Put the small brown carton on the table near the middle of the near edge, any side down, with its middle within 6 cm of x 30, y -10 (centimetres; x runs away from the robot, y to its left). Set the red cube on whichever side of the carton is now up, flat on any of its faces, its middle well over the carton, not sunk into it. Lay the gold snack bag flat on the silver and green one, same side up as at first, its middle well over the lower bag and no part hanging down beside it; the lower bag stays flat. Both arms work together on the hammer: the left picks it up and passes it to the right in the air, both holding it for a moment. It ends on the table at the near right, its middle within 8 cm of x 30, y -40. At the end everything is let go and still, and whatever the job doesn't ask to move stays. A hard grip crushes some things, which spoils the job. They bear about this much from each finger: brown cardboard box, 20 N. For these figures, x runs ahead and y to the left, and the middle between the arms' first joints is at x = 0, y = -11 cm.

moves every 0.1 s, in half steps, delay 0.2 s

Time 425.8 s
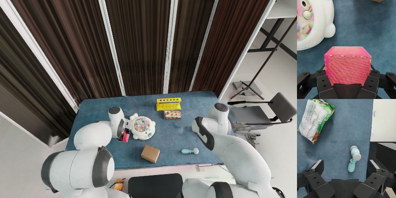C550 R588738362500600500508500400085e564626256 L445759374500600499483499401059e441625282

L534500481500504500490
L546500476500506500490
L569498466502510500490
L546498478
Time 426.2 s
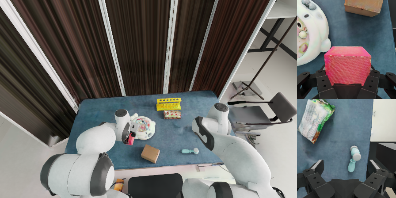C550 R588738362500600500508500400085e564626256 L456759369500600499478499402059e442625278

L536500481500504498490
L546500476500506498490
L569498466500508500490
L546498476
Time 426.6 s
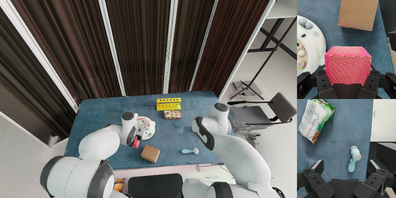C550 R588738362500600500508500400085e564626256 L466759364500600499473499404059e443624274

L538500481500506500490
L546500476500508498490
L569498466500508498490
L544498478
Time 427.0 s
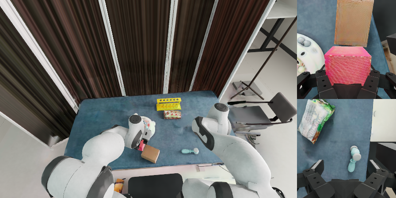C550 R588738362500600500508500400085e564626256 L477759358499600499468499405059e444624272

L531504485500504500490
L531508485500506500490
L542510479
L533510485500502500490
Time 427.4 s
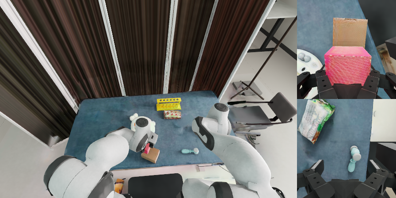C550 R588738362500600500508500400085e564626256 L486759353500600500464499407059e445624271

L512506495
L510508499500502498490
L512512497
L514516495
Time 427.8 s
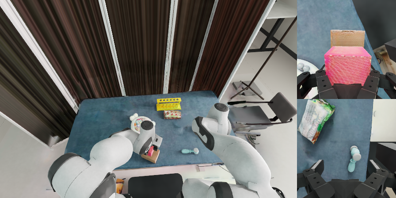C550 R588738362500600500508500400085e564626256 L492760350499600500462499408059e446624272

L512514495
L510508499500502500490
L506510499
L504514500
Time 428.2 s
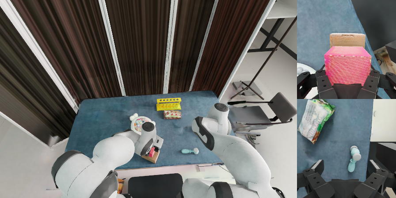C550 R588738362500600500508500400085e564626256 L494763349500600499461499408059e447624274

L502512502
L502506502
hold
hold
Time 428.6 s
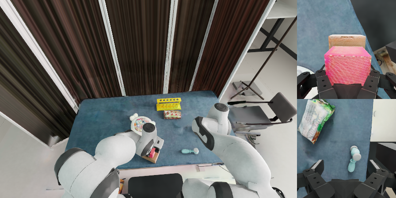C550 R588738362500600500508500400085e564626256 L495765349500600499460499408059e448625276

hold
R493504509 L500502502500500500526
R486508519 L500504502500500500526
R472516542502502500500 L500502502500500500526
R463522555504504500500 L500502500500500500518
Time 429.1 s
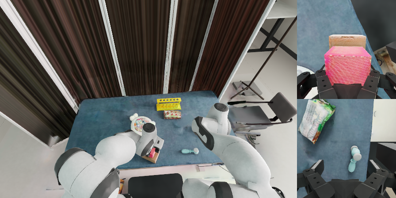C550 R588738363500600500508500400085e564626257 L495765349500600499460499408063e448625276

R470518546 L500500500500500500510
R472518542502502502500 L500494500
R470516550504504502500 L500486500
R459524561 L500480500
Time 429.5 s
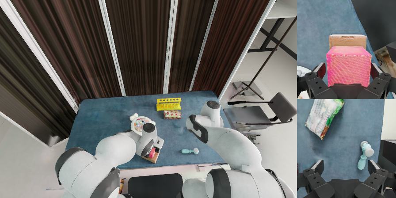C550 R582742372501600503506502400085e565624267 L495765349500600499460499408085e449625276

R471520540 L498486498
R477514538502502500500 L498478498
R472514546506504500500 L498466498
R457524561 L496452500
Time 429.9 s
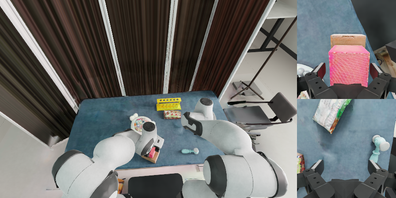C550 R575746382500600504504504400085e566624278 L495762349500600500460499408085e447624273

R470522542 L496468498
R477516540502504500500 L488472499
R472514546504504500500 L480466502
R459526559504502500500 L474450504
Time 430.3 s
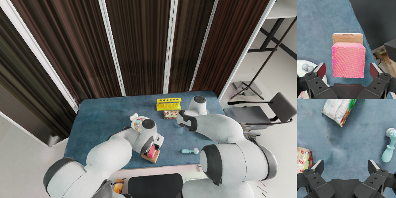C550 R569749392500600507502507400085e566625288 L494755349500600500460500408085e444624266

R472522542 L482466501
R479516540502502498500 L474478500
R470514546504504498500 L459482505
R457524561 L443472507
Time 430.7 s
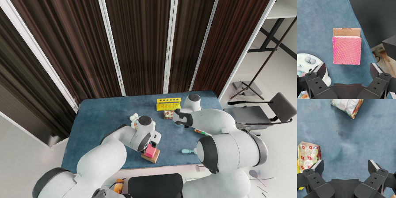C550 R562753401500600509501509400085e565627298 L489747350500600500460500408085e441624260

R475522540 L464480501
R481516541502502500500 L464486501
R472514546504504500500 L452486504
R459526559504502500500 L433480508
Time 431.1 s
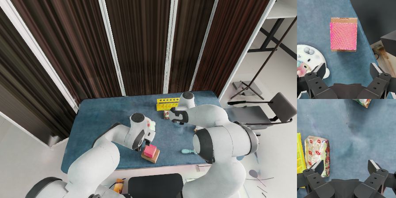C550 R556757411500599511499511401085e564631307 L481743352500600500460499408085e438625255

R472522542 L458486503
R479516540504502498500 L472492502
R472514546 L470492503
R461524557504504498500 L457486505
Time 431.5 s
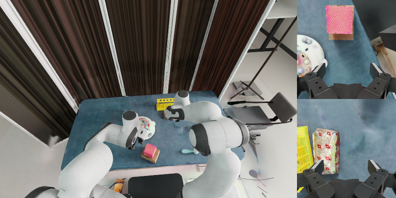C550 R549761420500599514498514401085e563635316 L470740353500600500461499408085e436626251

R476522542 L470488502
R487514533 L486494499
R486508527502502500500 L492498499
R479512530 L490498501
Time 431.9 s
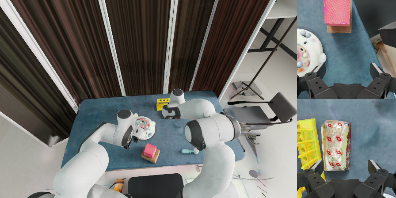C550 R543764429501599517496517401085e561640323 L464738354500600500461499408085e435626249

R484514525 L490496501
R492510519 L494496500
R495506514500500498500 L496496498
R493506511
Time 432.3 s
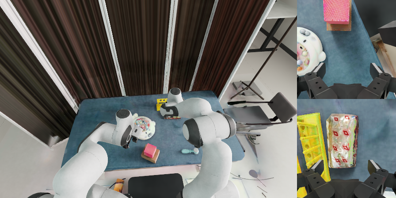C550 R539766434500598518495518402085e559643326 L462738354500600500461499408085e435626249

R493506511502502498500
R493508513
R495508514
R495506510
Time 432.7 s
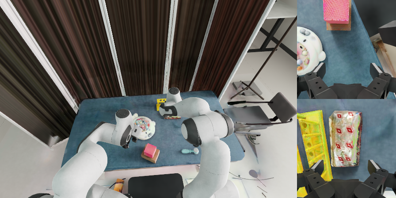C550 R538767437501598519494519402085e558644328 L462738354500600499460499408085e435626248

R500504504
hold
hold
hold
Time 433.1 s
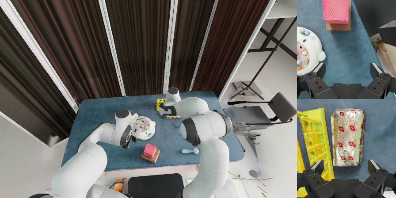C550 R537768438501598519494519402085e558645329 L462737354500600499460499408085e435626248

hold
hold
R500508502
R500516502
R498534504500502500500
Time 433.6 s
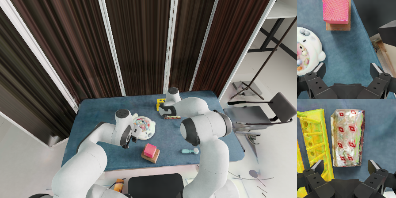C550 R537768438501598519494519402085e557646330 L462737354500600499460499408085e435626248

R497546508
R497560512502502500500
R499564514
R501552512
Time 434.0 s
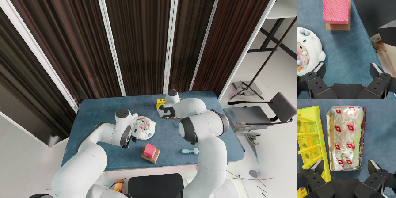C550 R537775439502598518493518402085e557649333 L462737354500600499460499408085e435626248

R499540510
R499520508
R500514504
R500504500500502500460
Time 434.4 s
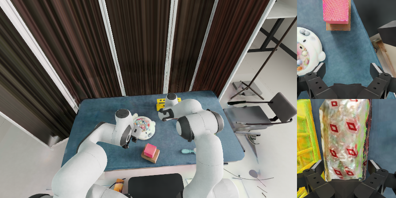C550 R537786441502598519493519402085e555655338 L462737354500600499460499408085e435626248

R500500500500502500460
R500496500500500500464
R500498498500500500469
R500486498500500500469
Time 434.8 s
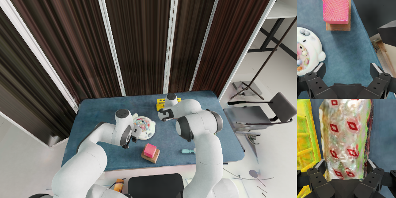C550 R537786441502598519492519402075e555656339 L462737354500600499460499408085e435626248

R500476498500500500469
R500452498
R500436498
R500428496
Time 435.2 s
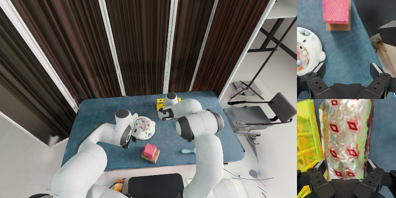C550 R537783441502598519492519402075e555654337 L462737354500600499460499408085e435626248

R499432494
R499454494
R498472496
R500490498
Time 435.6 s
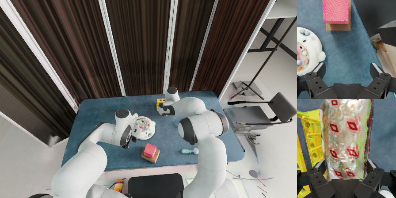C550 R537769441503598519492519402075e556648332 L462737354500600499460499408085e435626248

hold
hold
hold
R505498488
R512498479
